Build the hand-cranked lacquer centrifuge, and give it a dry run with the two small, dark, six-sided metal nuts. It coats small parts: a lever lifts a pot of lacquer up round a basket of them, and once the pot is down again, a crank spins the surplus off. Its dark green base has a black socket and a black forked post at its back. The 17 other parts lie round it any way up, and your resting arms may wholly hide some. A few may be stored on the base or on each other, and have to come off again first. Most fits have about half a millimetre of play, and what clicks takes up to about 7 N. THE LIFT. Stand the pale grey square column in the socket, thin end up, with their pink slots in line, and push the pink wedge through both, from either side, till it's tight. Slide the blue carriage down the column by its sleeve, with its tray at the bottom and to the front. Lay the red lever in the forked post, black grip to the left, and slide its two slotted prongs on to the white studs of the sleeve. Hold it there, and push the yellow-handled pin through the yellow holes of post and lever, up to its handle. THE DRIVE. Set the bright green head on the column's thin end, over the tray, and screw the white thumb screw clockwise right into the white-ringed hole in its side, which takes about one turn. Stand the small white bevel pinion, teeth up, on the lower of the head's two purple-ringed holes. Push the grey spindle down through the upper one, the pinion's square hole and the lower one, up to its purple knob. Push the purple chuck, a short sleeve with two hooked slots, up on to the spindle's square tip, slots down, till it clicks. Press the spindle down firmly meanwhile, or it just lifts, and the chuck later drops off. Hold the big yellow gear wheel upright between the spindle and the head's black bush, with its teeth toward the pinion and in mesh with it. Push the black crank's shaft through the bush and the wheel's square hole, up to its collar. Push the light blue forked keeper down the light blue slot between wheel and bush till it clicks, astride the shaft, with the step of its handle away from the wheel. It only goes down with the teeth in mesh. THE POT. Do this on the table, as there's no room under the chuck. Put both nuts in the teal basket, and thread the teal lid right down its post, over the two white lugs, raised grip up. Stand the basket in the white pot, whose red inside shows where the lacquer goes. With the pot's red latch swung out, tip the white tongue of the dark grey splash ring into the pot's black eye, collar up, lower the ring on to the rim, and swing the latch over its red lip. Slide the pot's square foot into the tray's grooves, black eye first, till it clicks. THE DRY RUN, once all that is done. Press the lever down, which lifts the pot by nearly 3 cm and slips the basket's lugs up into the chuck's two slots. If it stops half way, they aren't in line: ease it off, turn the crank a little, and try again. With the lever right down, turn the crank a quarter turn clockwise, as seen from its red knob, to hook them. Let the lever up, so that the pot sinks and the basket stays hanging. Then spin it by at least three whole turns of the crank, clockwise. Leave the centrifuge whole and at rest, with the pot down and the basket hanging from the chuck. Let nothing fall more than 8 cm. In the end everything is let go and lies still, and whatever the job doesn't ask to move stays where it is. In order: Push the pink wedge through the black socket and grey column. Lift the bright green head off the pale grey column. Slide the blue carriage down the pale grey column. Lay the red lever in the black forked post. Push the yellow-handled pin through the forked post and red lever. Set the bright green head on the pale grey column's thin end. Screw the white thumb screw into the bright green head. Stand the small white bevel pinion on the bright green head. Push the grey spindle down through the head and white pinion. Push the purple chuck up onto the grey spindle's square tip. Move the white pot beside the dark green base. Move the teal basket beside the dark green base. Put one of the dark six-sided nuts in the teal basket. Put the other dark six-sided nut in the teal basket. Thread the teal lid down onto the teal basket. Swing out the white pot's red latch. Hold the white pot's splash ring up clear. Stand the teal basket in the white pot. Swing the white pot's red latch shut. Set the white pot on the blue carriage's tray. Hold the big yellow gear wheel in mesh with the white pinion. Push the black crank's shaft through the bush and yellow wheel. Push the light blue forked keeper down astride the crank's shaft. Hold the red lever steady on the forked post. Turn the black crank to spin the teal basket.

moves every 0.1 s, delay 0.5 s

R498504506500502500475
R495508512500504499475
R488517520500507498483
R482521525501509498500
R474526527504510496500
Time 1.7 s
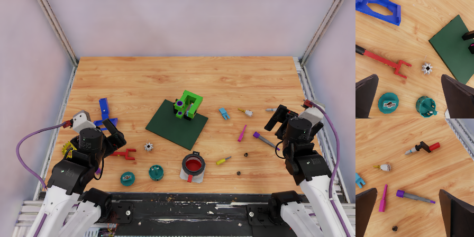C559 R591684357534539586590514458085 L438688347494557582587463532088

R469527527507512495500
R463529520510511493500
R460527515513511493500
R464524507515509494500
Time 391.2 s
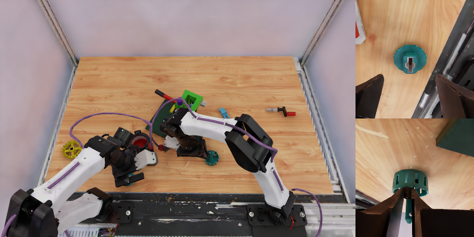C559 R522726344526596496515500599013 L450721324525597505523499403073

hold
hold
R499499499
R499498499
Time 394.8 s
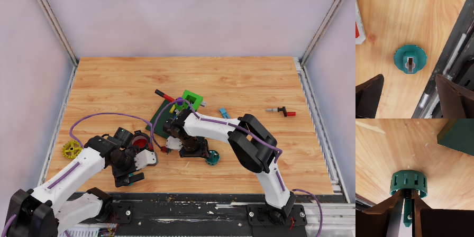C559 R524727344525597498511500599013 L450721324525597505523499403073

hold
hold
hold
hold
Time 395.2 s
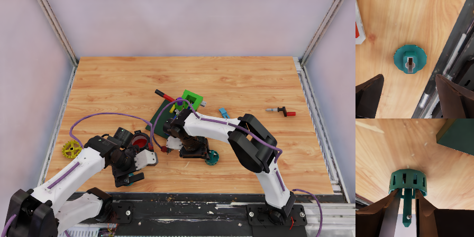C559 R524727345525597498511500599019 L450721324525597505523499403073

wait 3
R499488498 L500490499
R499477496 L500481499499501501500
R504463492499500499500 L501487500
R508452490 L501497501501500500500
R522445476499500500500 L499510497
R534441462 L498514497
R546446449 L499511499
R554454440498501500500 L500506502
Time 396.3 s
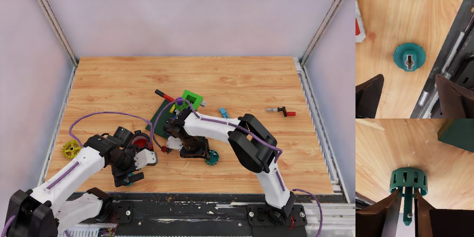C559 R525726344527596496511500599019 L450718325525597505523499403073

R545474444498508509500 L501503503
R534489451499516519500 L500503502
R506503477500526531500 L500503501
R479511501502533541500 L500503501
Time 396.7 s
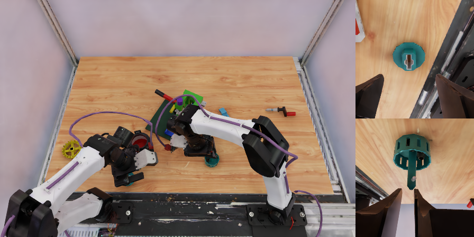C559 R532712337526596497512499599019 L450720323525597503522498403073

R458512529503537546500 L500503501
R448511543504535548500
R447498555507532550500
R450487562511529552500
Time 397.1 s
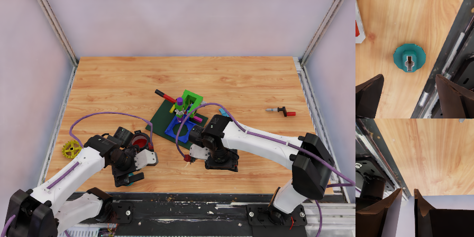C559 R548706321517599495521501598019 L450721324525597504522499403073

R459473568515526552500
R466463571518523552500
R478451571522519550500
R488443570525516548500
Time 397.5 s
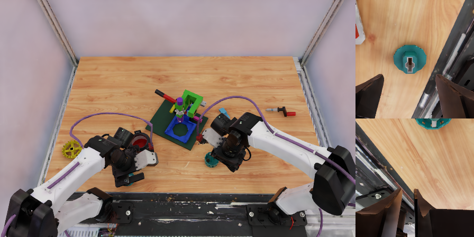C559 R540712332473596502559515579019 L450721324525597505522499403073

R500436562528512544500
R509432555530508539500
R514433542530504532500
R517435532530501527500
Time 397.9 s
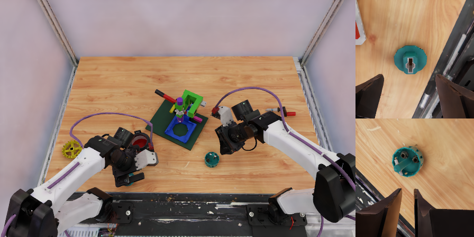C559 R537708351442577527572533561019 L450721324525597505522499403073

R516442520528498521500
R516447513526497516500
R512456507522496511500
R509462503519496507500
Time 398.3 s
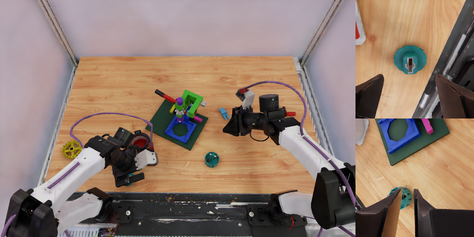C559 R544697367429548552571545555019 L450721324525597505522499403073

R502471500515496504500
R498477498512496503500
R496481498510495502500
R496484497509496501500
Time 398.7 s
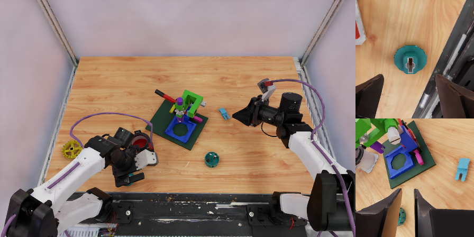C559 R550688372427529562567546558019 L450721324525597505523499403073

R497484498509496501500
R497485498508496501500
R498487498507497501500
R499491499505498500500
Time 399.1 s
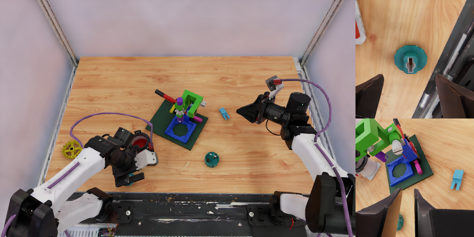C559 R552684373426523563566544561019 L450721324525597505523499403073

R500495500503499500500
R500499500
hold
R500502500
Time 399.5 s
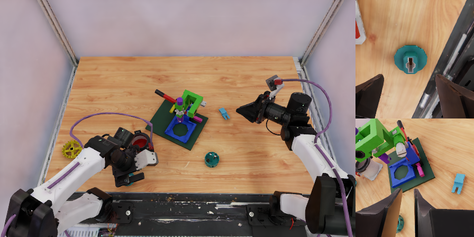C559 R551682373424519562564542565019 L450721324525597505523499403073

R500503500
R501503500
R501502501
hold
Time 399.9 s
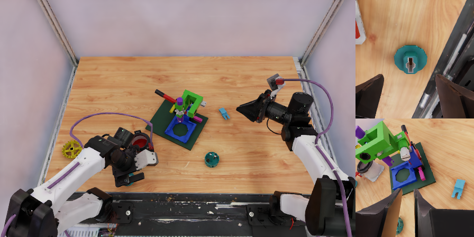C559 R551680373423517562563540567019 L450721324525597505523499403073

hold
L500505499499500500482
L500510499500500500482
L500515500500499500487
L501516503
L503510506
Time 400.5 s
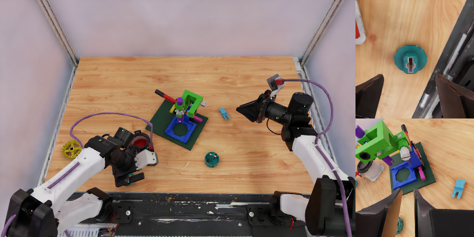C559 R551680372423517562563540567019 L450721324525597505523499403073

L503509508503499499500
L503508508503499499500
L503509506
L503509505
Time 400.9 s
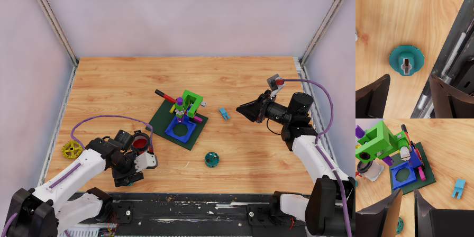C559 R551680372424517562563540567019 L449725322524597503523498403056

L503509506
L503509506
L502507506
L502504506
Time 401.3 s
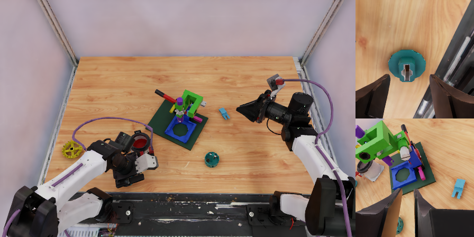C559 R551680372424517562563540566019 L449728323524597504523498403056

L502501506
L502500506
L502500505
L502500505
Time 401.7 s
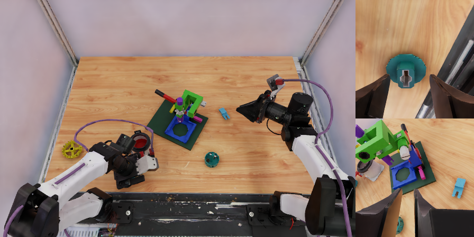C559 R551681372424518562563541566019 L449731323524597504523498403056

L501500504
L501500503
L501500502
hold
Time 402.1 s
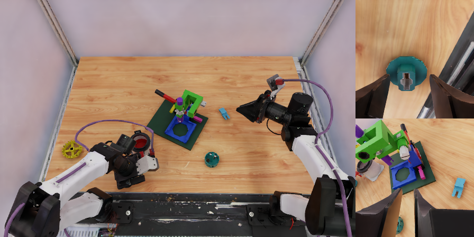C559 R551681373424518562563541566019 L449731323524597505523499403056

hold
hold
L500500500500500500460
L500500500500500500460
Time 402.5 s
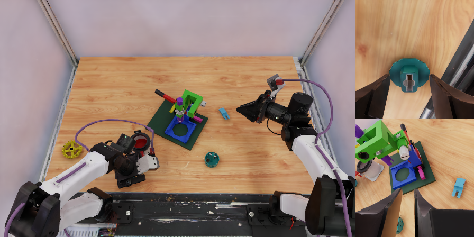C559 R551681373424518562563541566019 L450731324525597506523500403056

L500500500500500500464
L500500500500500500487
L500500499500500500488
L500500499500500500488
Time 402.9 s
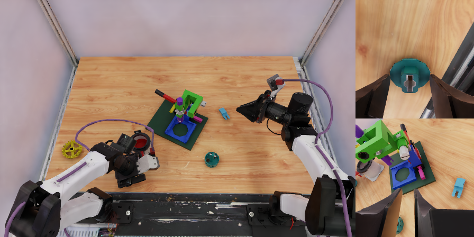C559 R551681373424518562563541566019 L450731324525597506523500403033

hold
hold
hold
hold
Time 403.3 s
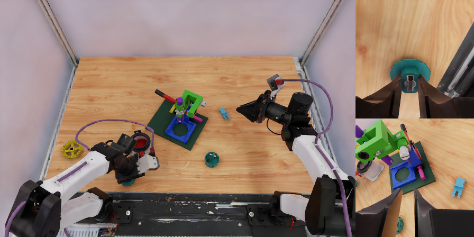C559 R551681373424518562563540566019 L450731324525597506523500403022

R505500498500499500500 L499489499499500501490
R511500497500497499500 L498478498
R519501497 L501460501499501500490
R521501496500496500500 L506445505501503499490
R517502494500496500500 L514435507500507500490
R512503493500496501500 L520432505498512501490
R504501492500496501500 L525431501496516502490
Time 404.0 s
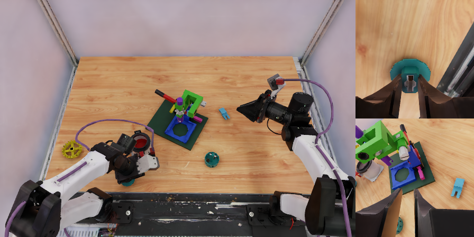C559 R553680373425518563564540565019 L449730323524597505524499403022

R499500493500495501500 L526433499494517503490
R495500493500495501500 L529437496494518504490
R495500494500495501500 L532439495495519503490
R495500495500496501500 L541448500497520502490
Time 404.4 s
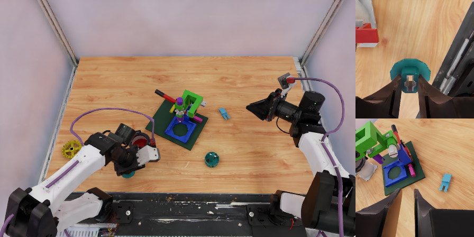C559 R562681374427519565566540563019 L456708329528595509517505402022

R495500495500496501500 L548458505497519502490
R496500496500497501500 L558477512496518503490
R497500497 L566490516496517503490
R498500498 L570504516497516502490
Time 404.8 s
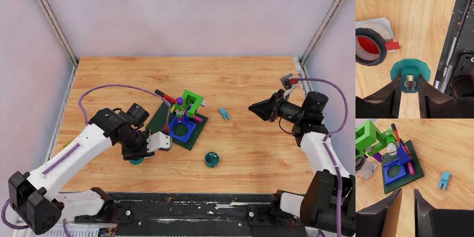C559 R562681374426518565566540564019 L467691332528596504502503400022

R499501498 L573511515498515501490
L573518511499514500490
L575522509499514498490
L571529504499514499490
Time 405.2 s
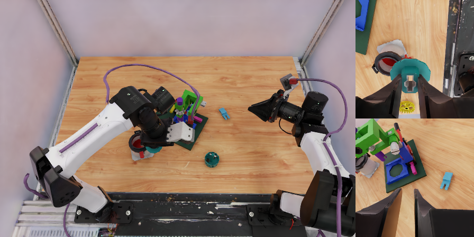C559 R561680373424518563564540566019 L489681338525597497482502402022

L568533501499513498490
L559538497499512498490
L551541494499511498490
L533536495499508497490
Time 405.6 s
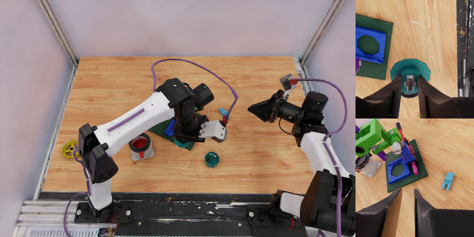C559 R561680372424517562563540566019 L509688341522597492470499404022

L522529497500505496490
L512518500500503496490
L508512500500503496490
L508503501500502495490
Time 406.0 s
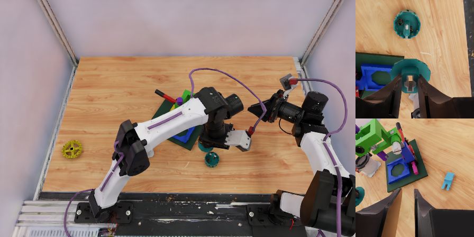C559 R561680372424517562563540566019 L527702341518598489460497408022

L506500500500502496490
L505496500500502496490
L504494499500502496490
L503494499499502497490
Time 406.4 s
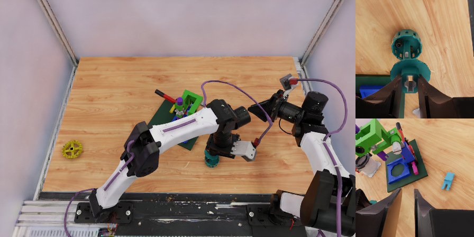C559 R561680372424517562563540566019 L530711339517598488458496410022

L502493499499502497490
L503492499499502497490
L503492499499502497490
L503492499500502497490
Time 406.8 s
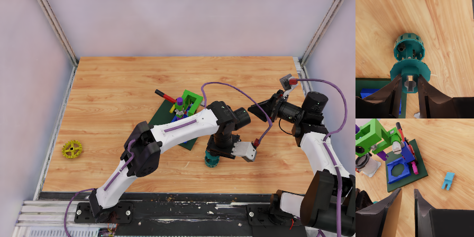C559 R561681372424518562563541566019 L531713340518598488458497409022

L502492500
L502492500
L501493501
L501496501
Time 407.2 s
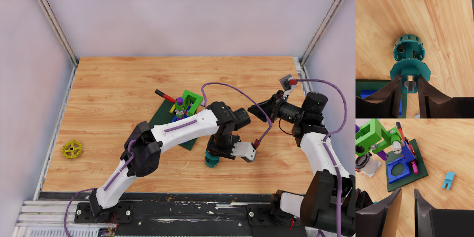C559 R561681372424518562563541566019 L531713339518597487456496410022

hold
hold
hold
hold
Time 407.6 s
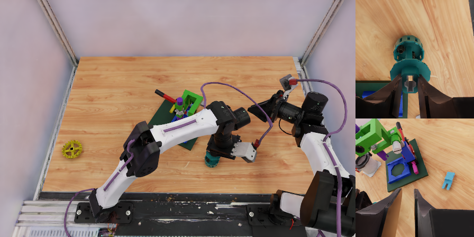C559 R561681372424517562563541566019 L532711339520597487455497411022

L500504501500499500490
L499507502501498500490
L499509503501497499490
L497510503501497500490
L497509502
L497506503
L497506502
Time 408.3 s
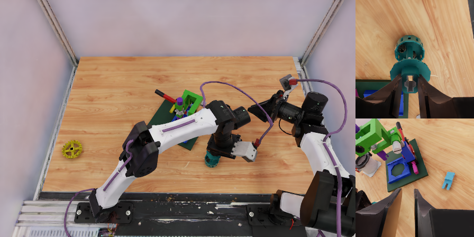C559 R561681372424517562563541566019 L532711339521597487455498411022

L495506502500497502490
L495506501500497502490
L495505501500498502490
L496503502
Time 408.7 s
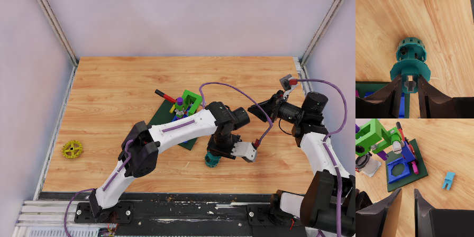C559 R561681372424517562563541566019 L533712340523597488455500411022

L498500502
L499500502
hold
hold
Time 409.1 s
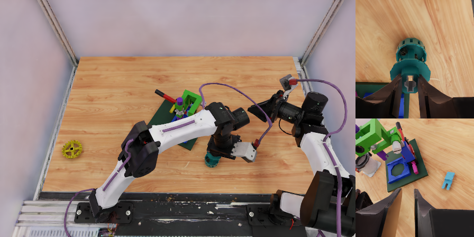C559 R561681372424518562563541566019 L532713339522597488456498410022

hold
hold
hold
L501502498
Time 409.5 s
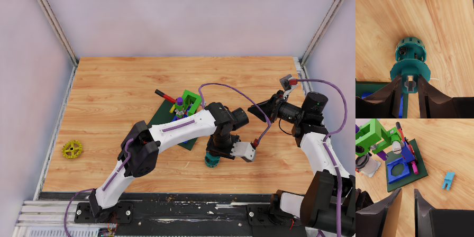C559 R561681372424518562563541566019 L532713340522597488457499410022

L502503496
L502505496
L502506496
L502504497
L503502498
L503500498
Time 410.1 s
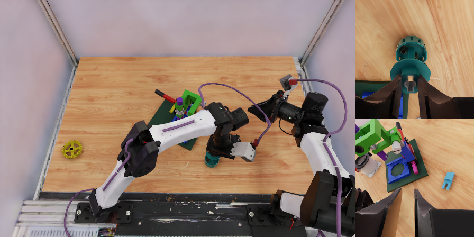C559 R561681372424518562563541566019 L532714340522597489457499410022

L503499498
L502499497
L502499497
L502499498
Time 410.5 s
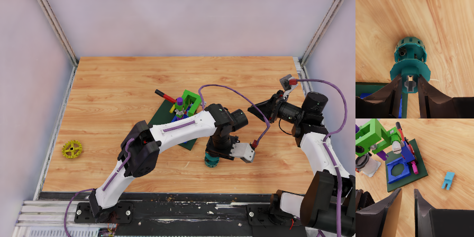C559 R561681372424518562563541566019 L531715340521597489457499410022

L502500499
L501499499
L501500498
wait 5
L499503500500501501490
L499506500
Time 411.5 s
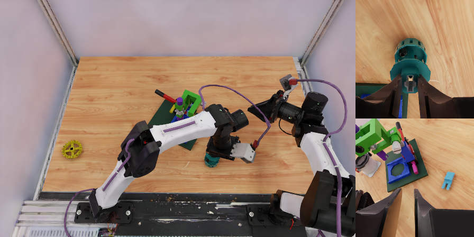C559 R561681372424518562563541566019 L532715339522597489457499410022

L499509500501501502490
L498512500
L499510500
L500508501
L501504501
L500503501
L500503501
L500503501
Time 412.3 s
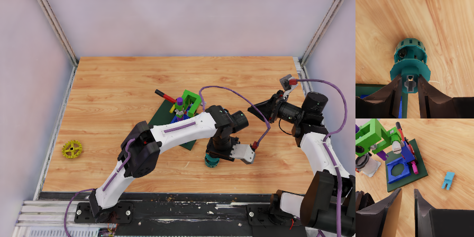C559 R561681372424518562563541566019 L531717339521597489457499410022

L500503501
L500503501
L500503500
L500503500
L500503500
L500503500
L500503500
L500503500
L500503500
L500503500
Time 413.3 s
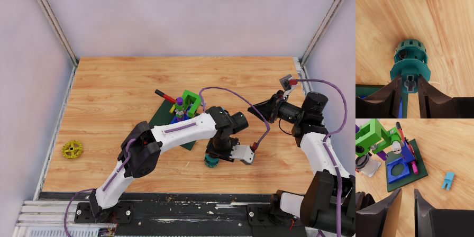C559 R561681372424518562563541566019 L531717339521597490456500410022

L500503500
L500503500
L500503500
L500502500
L500502500
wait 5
L500505500
L500511500
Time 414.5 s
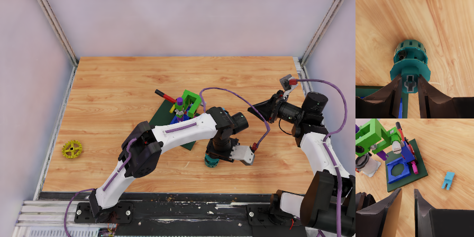C559 R561681372424518562563541566019 L531718339520597490456499410022

L500516500
L499519500
L499514500
L499514500
L499513500
L499513500
L499511500
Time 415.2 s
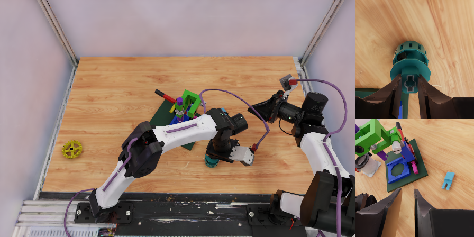C559 R561681372424518562563541566019 L532721340520597490456499410022

L498510499500501502490
L497509498
L498506498
L499502499500500500490
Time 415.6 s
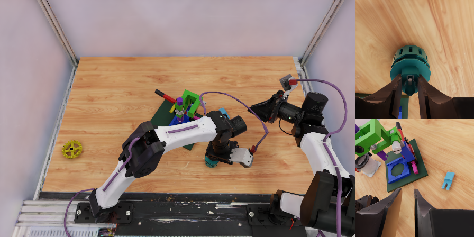C559 R561681372424518562563541566019 L532724340520597490456500410022

hold
hold
hold
L499501499
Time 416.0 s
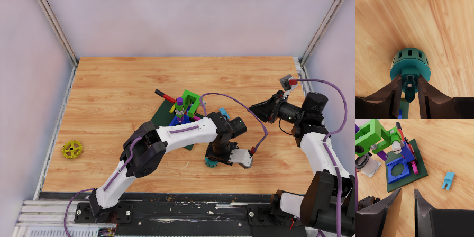C559 R561681372424518562563541566019 L532725340520597490456500410022

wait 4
L499500499500500500516
L499498499500500501516
L499498500500500501514
L498496499
L498497498
L498497498
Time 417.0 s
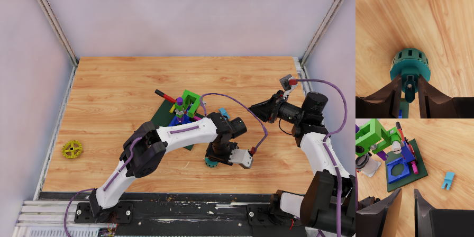C559 R561681372424518562563541566019 L532726340520597490456500410023

L498496498
L498496498
L498497498
L499497499
L500497499
L502497501
L502498501
hold
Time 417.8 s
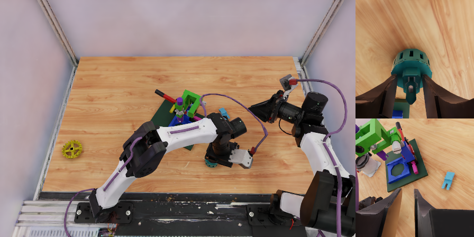C559 R561681372424518562563541566019 L532726340520598490456500410036

hold
hold
hold
L500490499499500500505
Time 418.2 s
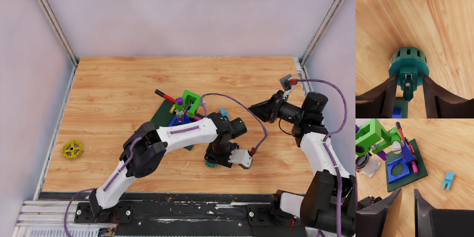C559 R561681372424518562563541566019 L532725339519598490456500410036

L501478498499500500505
L495469496498494502500
L487466493496489505500
L462475487492476510500
L441480484489465513500
L424484480488456515500
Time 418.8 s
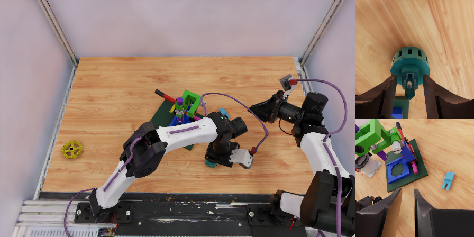C559 R561681372424518562563541566019 L532723340520598490456500410040

L418480481489450514500
L422480479491448513500
L426484474492447513500
L429491470493446515500
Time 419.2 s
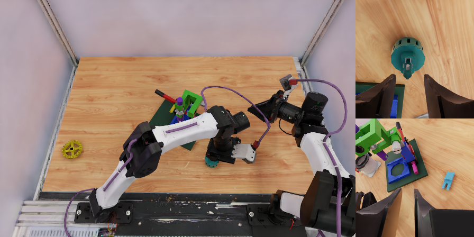C559 R561681372424518562563541566019 L524717336513598487474491404040

L431495468494446516500
L441493489499442513500
L450490510504440510500
L457489531509437508500
